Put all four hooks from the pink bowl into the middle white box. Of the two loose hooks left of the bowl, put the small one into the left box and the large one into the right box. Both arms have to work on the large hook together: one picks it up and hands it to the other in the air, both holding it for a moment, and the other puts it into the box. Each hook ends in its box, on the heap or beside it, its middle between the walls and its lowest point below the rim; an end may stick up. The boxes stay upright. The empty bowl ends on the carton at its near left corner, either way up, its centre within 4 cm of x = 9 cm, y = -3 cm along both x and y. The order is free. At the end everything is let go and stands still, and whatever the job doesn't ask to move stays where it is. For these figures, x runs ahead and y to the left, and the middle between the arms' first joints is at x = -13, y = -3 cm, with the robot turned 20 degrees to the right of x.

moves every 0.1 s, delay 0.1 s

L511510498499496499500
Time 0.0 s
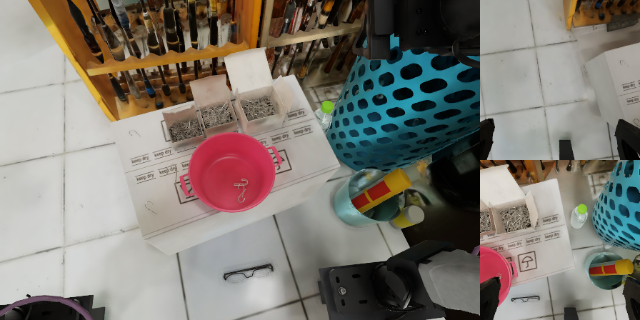C564 R553559320497587549600499509090 L401561304497589545600498509090

L523519496498493498500
L531526493497489497500
L521515495500489498500
L517513497501485497494
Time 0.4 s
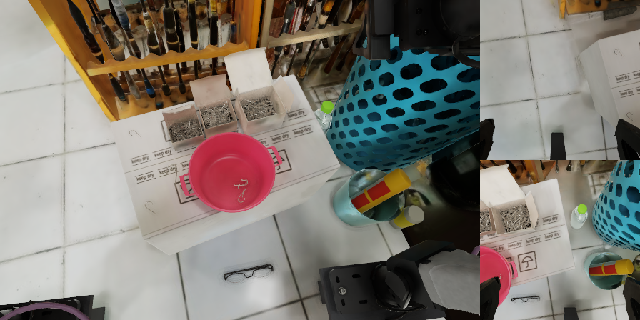C564 R553559320497587549600499509090 L411569302499592539599496511090

L520516498500482497494
L526522496498480496500
L520516498499483497500
L517515498500481497485
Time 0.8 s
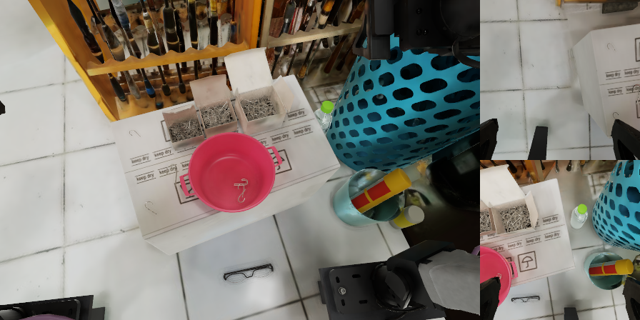C564 R553559320497587549600499509090 L420576300498594534597493523084

L519517498500480497485
L526523495498479496491
L518517496499483497500
L517518498499481497485
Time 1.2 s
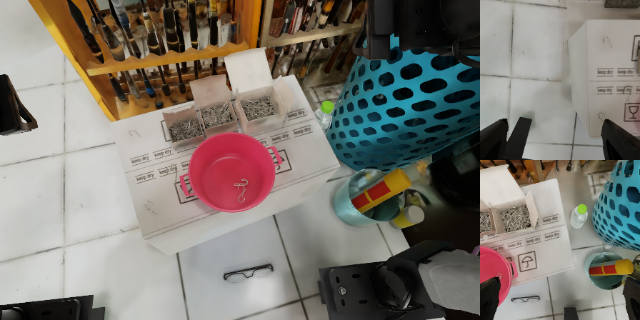C564 R553559320497587549600499509090 L428582298497595531593491535069

L520521498498480497485
L527528496496479496492
L520521497497483497500
L519520498498482497485
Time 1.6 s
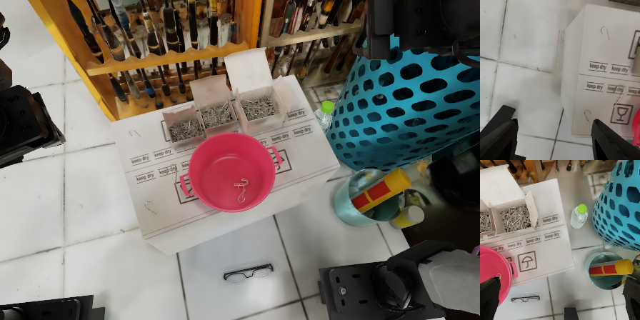C564 R553559320497587549600499509090 L437590296497597526587490548054

L522521498498481497485
L527527496496480497492
L520522496497484498500
L520522497497482497491
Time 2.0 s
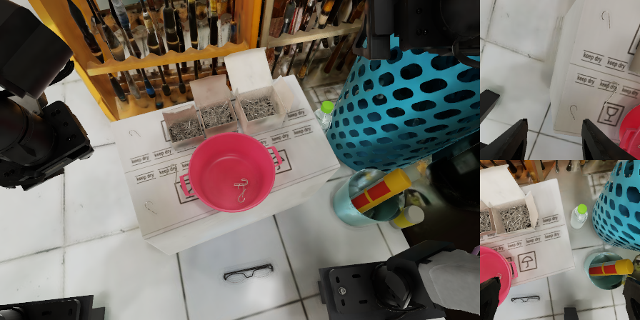C564 R553559320497587549600499509090 L445597294497598521579490560040

L523522496497481496491
L528528494496480496495
L522523494496485497500
L521524494496484496500
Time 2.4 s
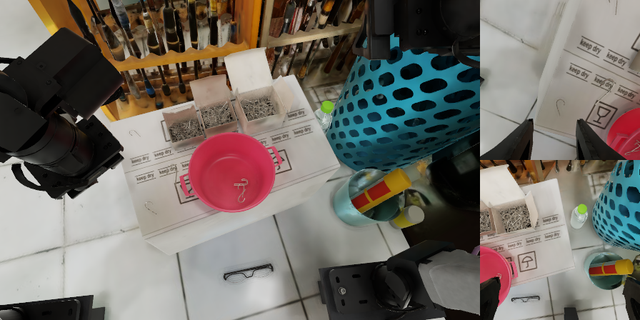C564 R553559320497587549600499509090 L453604293497598518570490571031

L523526495496483495500
L525532493494482496500
L521527493495485497500
L513524496497489497500
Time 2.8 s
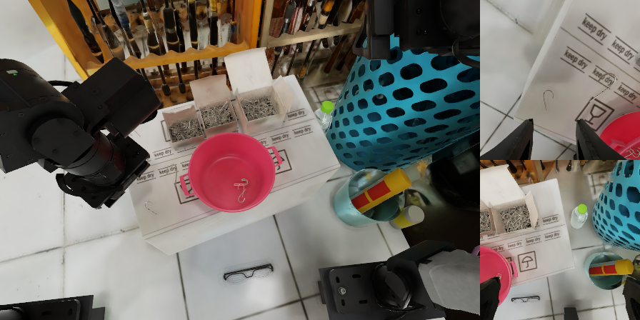C564 R553559320497587549600499509090 L461613292499599514559490580031

L507522497498492498500
L504523497498495499500
L504521497498497500500
L503517497
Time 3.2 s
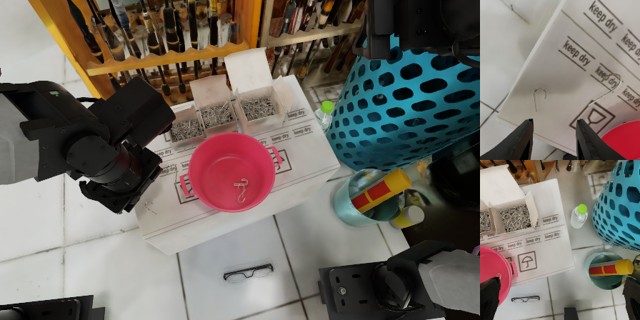C564 R553559320497587549600499509090 L463619292500599513554489583031

L502514498
L501513497
L500513496498498501500
L500513495497498502500
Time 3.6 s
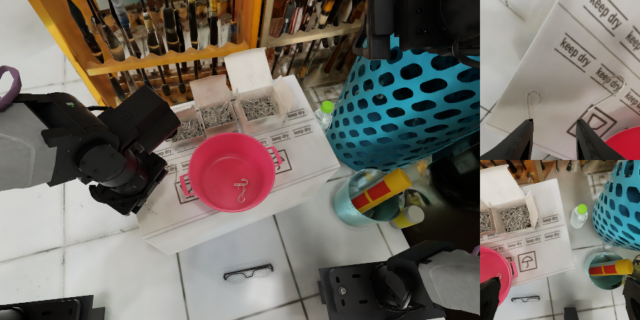C564 R553559320497587549600499509090 L464622293501599514553487584031

L499513495497498502500
L498510495497499502500
L497507494
L497505494
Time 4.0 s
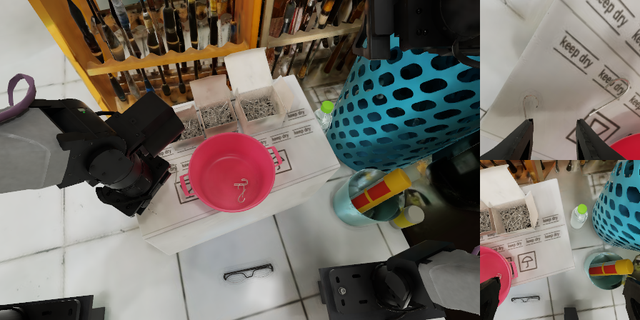C564 R553559320497587549600499509090 L465624293501599514553487584031

L496505494497499502500
L496505493497499502500
L496505493497499502500
L496504493497499502500
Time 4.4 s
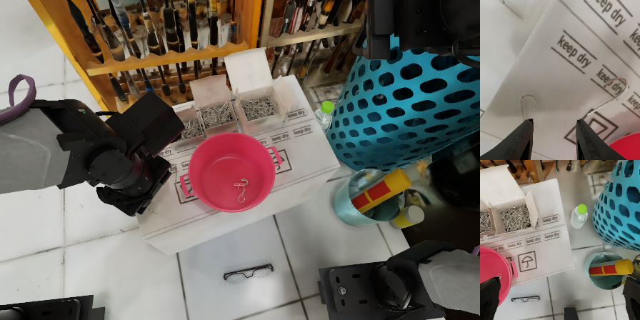C564 R553559320497587549600499509090 L465624293502599515553487584031

L496504493497500502500
L496504493497500502500
L496504493497500502500
L495504493497500502500
L495504493497500502500
L496503494497500502500
L497502495498500502500
L497502495498500502500
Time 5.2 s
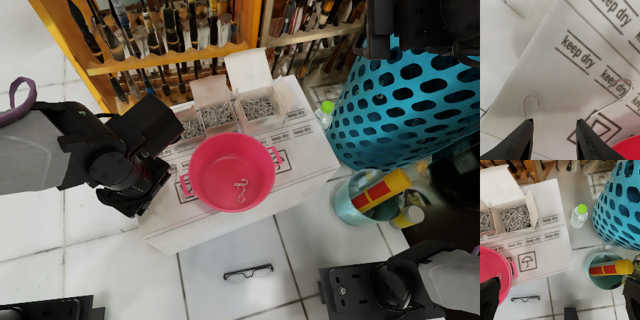C564 R553559320497587549600499509090 L465625292501599514553488584031

L497502495498500502500
L496502496498499502500
L496502496498499502500
L496502496498499502500
L496502496498500502500
L496502496498500502500
L496502496498500502500
L497502496
L497502496
L497502497
L497502497
L496504496498499503500
L494507495497499504500
L494506495498499504500
L494507495498499504500
L493507495498499504500
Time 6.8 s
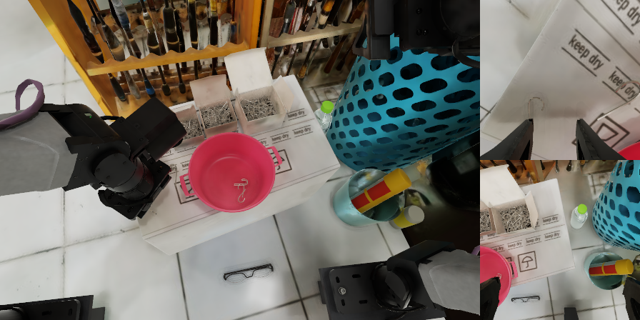C564 R553559320497587549600499509090 L465626291500599512552490585031

L493506496498499504500
L493507496498499505500
L493508497498499505500
L492509496497499505500
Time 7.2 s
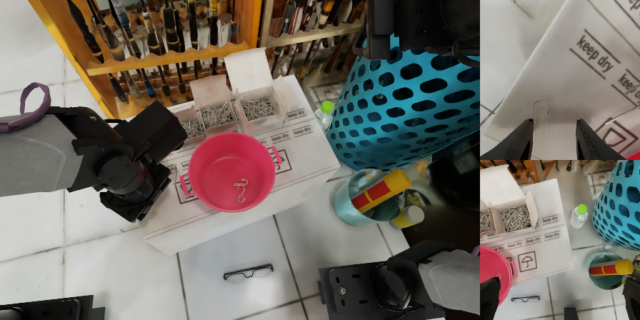C564 R553559320497587549600499509090 L464628290498599510552493585031

L492509496497499505500
L492509496497500505500
L492509496497500505500
L492509496497500505500
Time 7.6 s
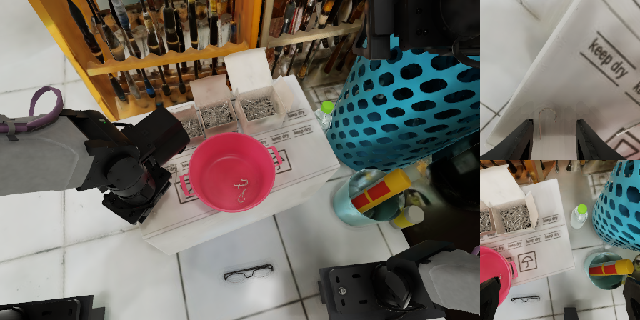C564 R553559320497587549600499509090 L463631289495600507552497585031

L492509496497500505500
L492509496497500505500
L492509496497500505500
L491510495497500505500
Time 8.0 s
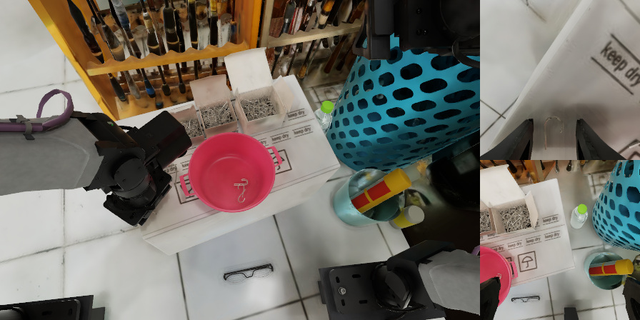C564 R553559320497587549600499509090 L462633288493600505552500585031

L500500500500500500500
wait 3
L499503499499500501500
L498505498
L498505498498500502495
L498505498498500502495
L498505498499500501493
L498505498499500501493
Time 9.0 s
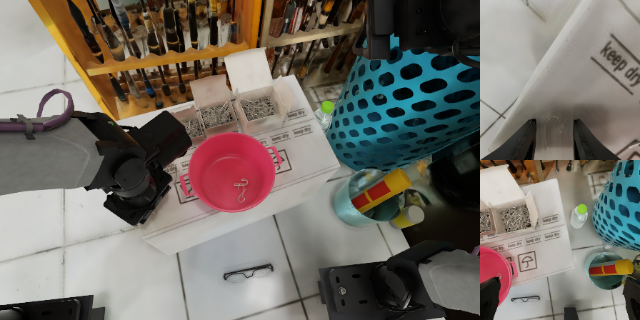C564 R553559320497587549600499509090 L462633289493600505552500585025

L498505498498500501493
L498505498499500501493
L498505498499500502493
L498505498499500502493
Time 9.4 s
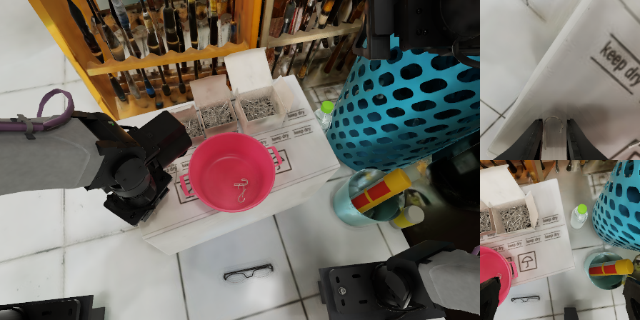C564 R553559320497587549600499509090 L462633289493600505552500585014

L498505498499500501494
L497505498499500501495
L497505498499500501495
L497505498498500501495
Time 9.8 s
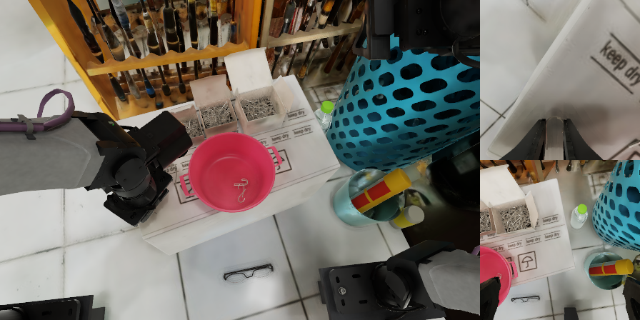C564 R553559320497587549600499509090 L463633288493600505552500585013

L497505498498500501507
L498505498
L498505497
L498505498
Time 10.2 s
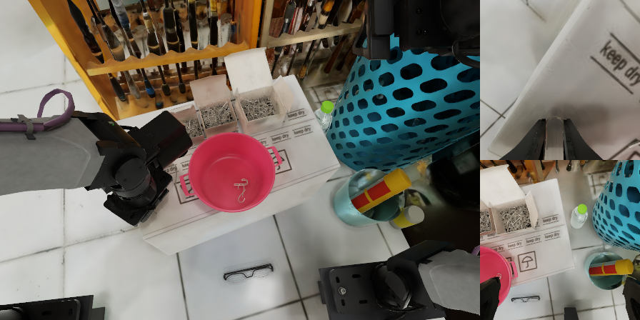C564 R553559320497587549600499509090 L463633288493600505552500585013

L498505498
L498505498
L498505497
L498505497
L498492498
L498480498
L499460497
L501442499
L501436501505506503500
L497442499507511508500
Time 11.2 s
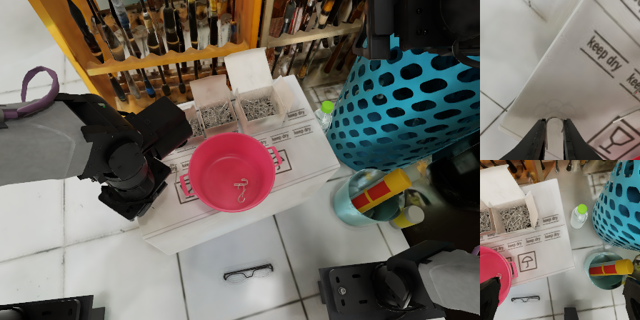C564 R553559320497587549600499509090 L464620290494600506553498585013

L495453503509516513500
L494459512511518515500
L497466527513519515500
L500473536514519515500
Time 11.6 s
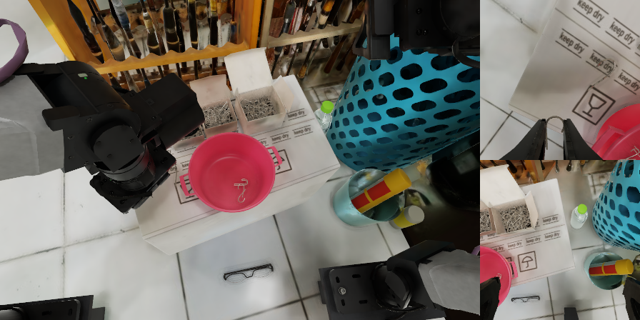C564 R553559320497587549600499509090 L466608292488598518566495575013

L502483542514520516500
L504491545514521516500
L506494547515521515500
L510492551517522513500
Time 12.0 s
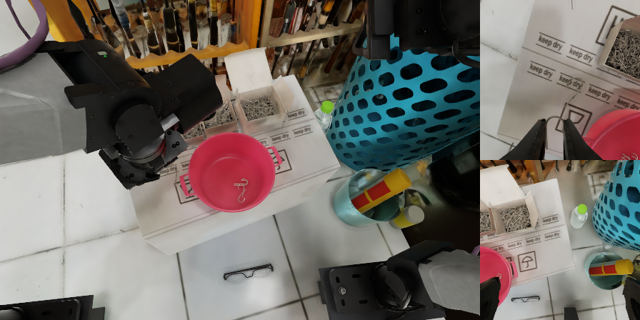C564 R553559320497587549600499509090 L468606303480593531579497561013

L513491553518522512500
L515490555519522512500
L514496555519521512500
L513501556519520512500
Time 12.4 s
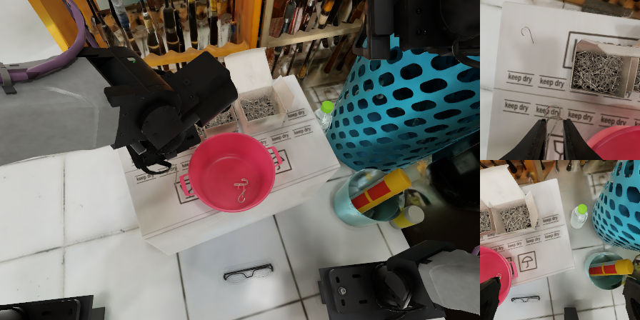C564 R553559320497587549600499509090 L473607315479586547591499541013

L508510549515513508500
L503517538511508506500
L500519529507503504500
L499516523506501502500
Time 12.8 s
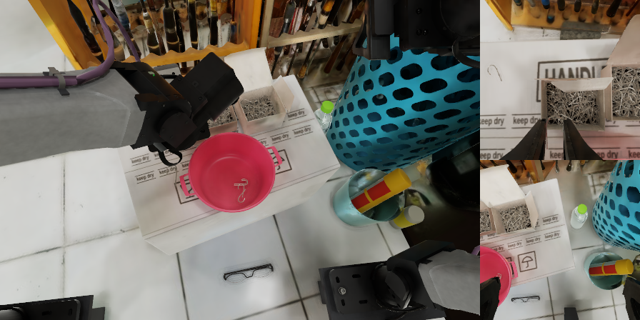C564 R553559320497587549600499509090 L475614325480580556595502531013

L499509519505500501500
L498507516505500501500
L497506513504500501500
L496508511504499502500
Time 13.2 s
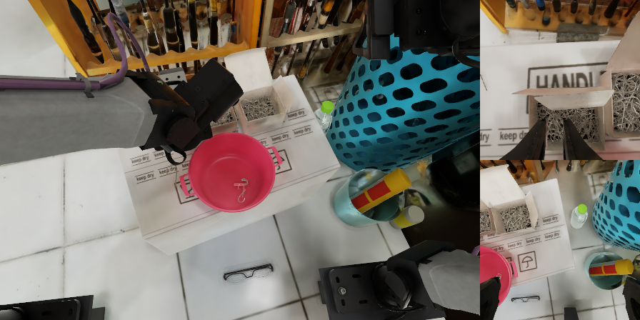C564 R553559320497587549600499509090 L476617328482579558596501530013

L495508510503499502500
L494508510503499502500
L494507510503499502500
L494507509503499501500
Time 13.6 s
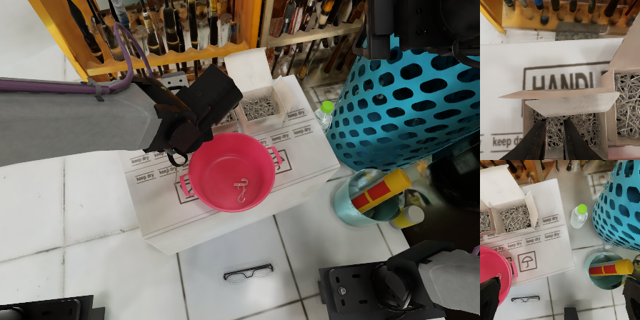C564 R553559320497587549600499509090 L476620328481579558596501529013

L495504509503499501514
L495502508503499501509
L496500508503499501500
L495500507503499502500
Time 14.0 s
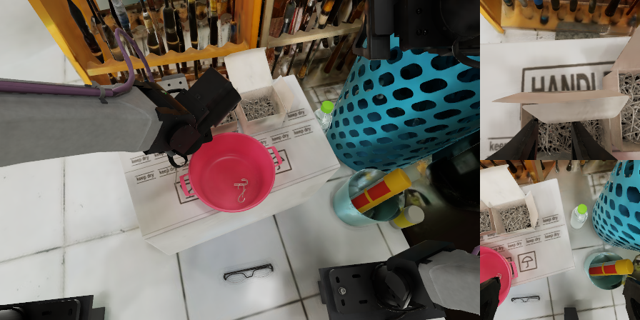C564 R553559320497587549600499509090 L476621329482579559596500529022

L495500507503499502500
L494500506502499502500
L494500506502499502500
L494500506502499502500
L494500506502499502500
L494500506502499502500
L495500506502499502500
L495500506502499502500
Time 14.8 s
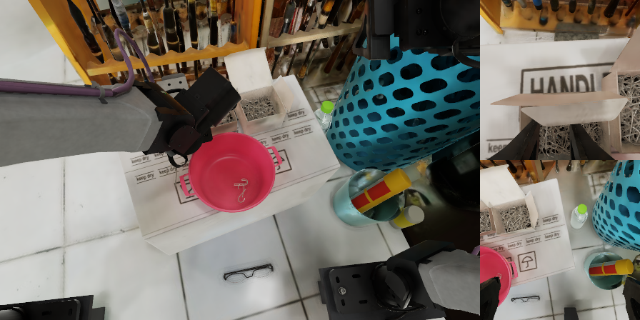C564 R553559320497587549600499509090 L476621329481578559596500530022

L497499504
L498499503
L498499503
L498498503
L498499503
L498499503
L498499503
L498499503
L498499503
L498499502
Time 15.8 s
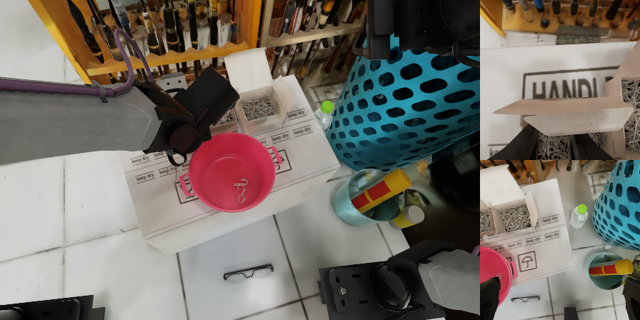C564 R553559320497587549600499509090 L475622330481578560595501530022

L499499501
hold
hold
hold
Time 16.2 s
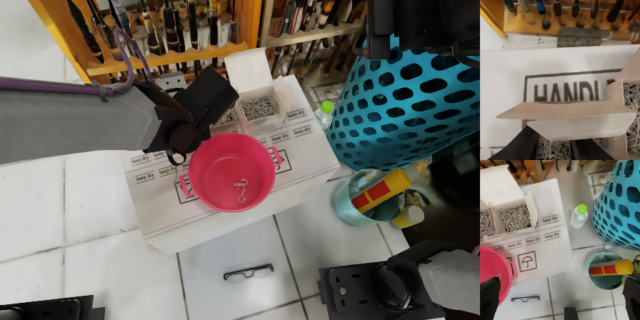C564 R553559320497587549600499509090 L475621330480577560595501530022

L501491494496498495500
L502483488492496490500
L502480480488495484500
L504474475486494479500
L505475471486493477500
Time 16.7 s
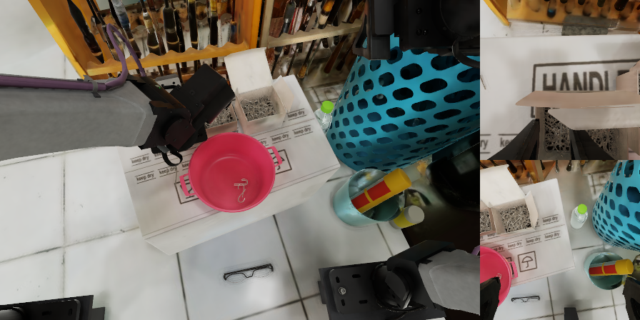C564 R553559320497587549600499509090 L473620326483584552594498534022

L504482467484493476500
L503492463482493477495
L500499460481493477495
L503505462481494477495
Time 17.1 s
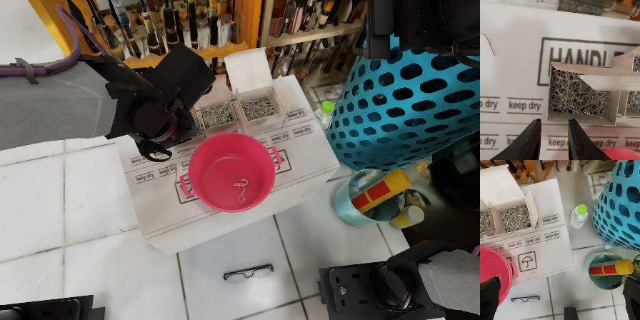C564 R553559320497587549600499509090 L472617319497592539589485542017

L506508467482494478500
L510504476486496481500
L512504485490497484500
L514502491494498487500
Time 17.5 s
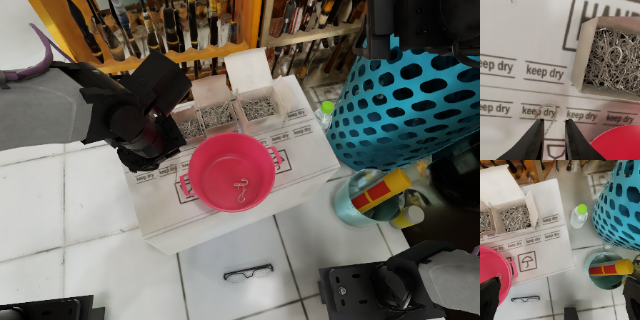C564 R553559320497587549600499509090 L471622311508597524585481550015

L513502495496498489500
L512503496497498490500
L510504496496498491500
L509506496496498492500
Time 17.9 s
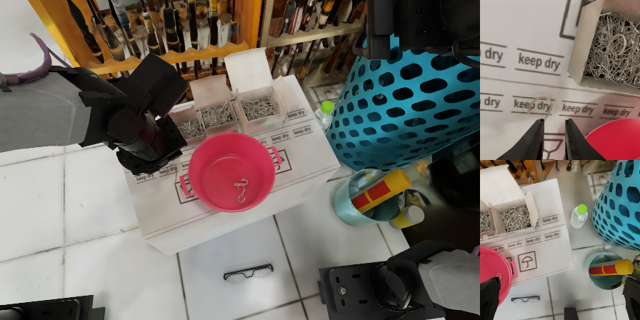C564 R553559320497587549600499509090 L472624310514597522582476552015

L508507496495499493500
L508507496496499494500
L507505496496499495500
L506502496497499495500
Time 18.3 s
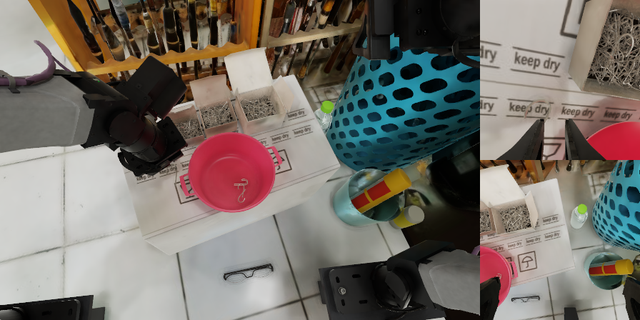C564 R553559320497587549600499509090 L473626311516597521581475553015

L506500496497499495500
L505499496497500496500
L505499495497500496500
L505499495498500497500
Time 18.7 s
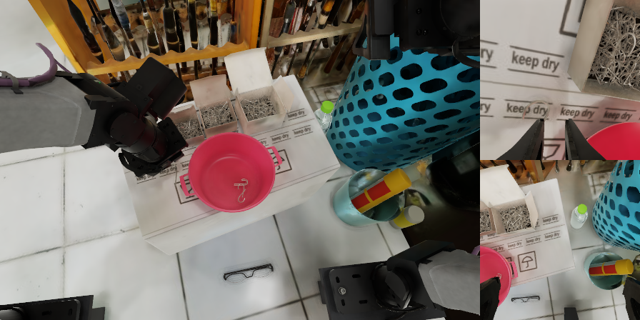C564 R553559320497587549600499509090 L473626311517596521581475553015

L504499495498500497500
L504499496498500497500
L505499496497500497500
L505498496497500496500
L505498496498500496500
L505498496498500497500
L505498496498500497500
L505498496498500497500
L505498496498500497500
L505498495497500497500
L504498496498500497500
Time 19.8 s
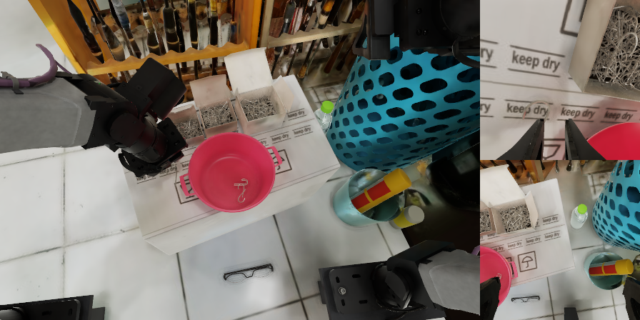C564 R553559320497587549600499509090 L473626310517596520581475553015

L504498496498500497500
L504498497498500497500
L504498497498500497500
L503498497
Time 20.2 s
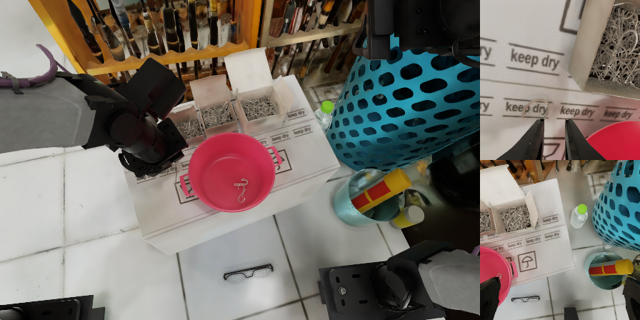C564 R553559320497587549600499509090 L474626310518596520581474553015

L503498497
L503498497
L503498497
L503498497
L503501498497499498485
L504504499496499499485
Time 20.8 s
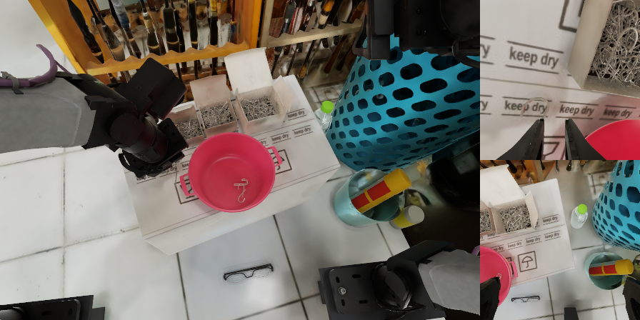C564 R553559320497587549600499509090 L474626310519596519580474553004

L503506500496500499500
L502507500496500500500
L502505501497500500500
L502503501497500500500
